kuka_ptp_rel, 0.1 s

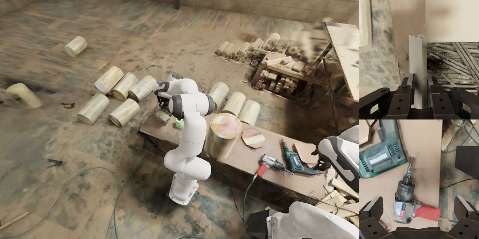R joints 0 -41 0 -154 1 113 44, 325 -320 299, -2 1 -100, -100 -1 2, 85. L joints 5 24 34 -117 16 140 -20, 450 738 145, -19 35 -92, -6 -94 -35, 13. Camera -280 228 1181, 52 24 -82, 41 -91 -1

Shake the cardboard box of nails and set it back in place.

L: PTP_REL {A1 0.01, A2 0.02, A3 0.01, A4 0.02, A5 0.19, A6 0.02, A7 -0.23}
L: GRIP(0.4)
